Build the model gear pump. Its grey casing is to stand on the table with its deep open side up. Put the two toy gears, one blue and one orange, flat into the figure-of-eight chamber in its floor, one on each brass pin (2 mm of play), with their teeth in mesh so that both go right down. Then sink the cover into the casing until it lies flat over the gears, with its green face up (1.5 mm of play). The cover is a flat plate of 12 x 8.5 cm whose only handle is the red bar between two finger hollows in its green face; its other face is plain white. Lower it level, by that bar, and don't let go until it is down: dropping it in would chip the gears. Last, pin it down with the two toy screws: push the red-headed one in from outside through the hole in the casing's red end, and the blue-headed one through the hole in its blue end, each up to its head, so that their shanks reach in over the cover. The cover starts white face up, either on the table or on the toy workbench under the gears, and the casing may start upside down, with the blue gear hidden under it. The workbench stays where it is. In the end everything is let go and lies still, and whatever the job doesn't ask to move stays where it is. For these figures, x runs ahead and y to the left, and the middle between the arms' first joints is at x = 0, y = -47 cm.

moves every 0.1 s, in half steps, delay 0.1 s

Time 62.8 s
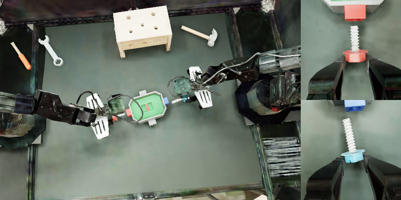C576 R533698301460591489473500596025 L466698280536593512532500405027

R498496502
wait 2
R500498500500504500490
R500498502500506500490
R498494504502510500490
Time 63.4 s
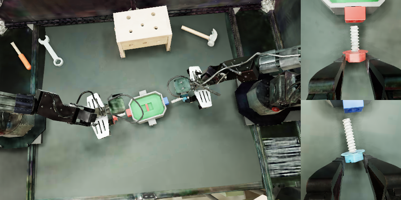C576 R533698301460591490475500597025 L466698280536593512532500405027

R500494504502516498490
R498494504502516498490
R492494503502512498490
R494498501502506498490
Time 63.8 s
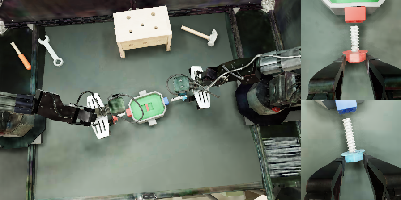C576 R533697301461592493484500599025 L466698280536593512532499405027

R492498499
hold
hold
R502504500
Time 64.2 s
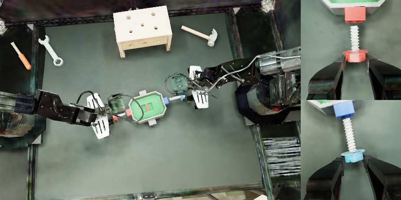C576 R531696302460592495486499599025 L466698280536592512532499405027

R504506500
R502504498
hold
hold
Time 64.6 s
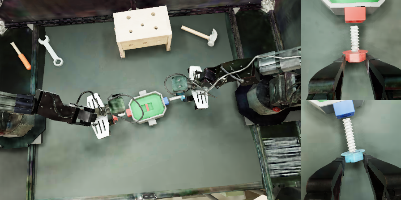C576 R532697302461592495486499599025 L466698280536592512532499405027

hold
hold
R500502500 L502500500500502500490
R498502500 L504502500500504502490
R496500500 L504500502
